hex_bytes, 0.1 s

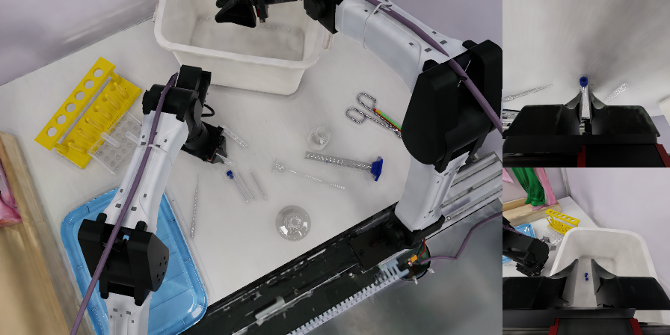R -61 525 421, -98 19 2, 3 3 100, 27. L -83 729 185, 10 99 -5, 44 0 90, 15. Camera 741, -1 98 21, 100 1 0

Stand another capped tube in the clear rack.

800800800800800800A607FE7FA80280080E800FFF
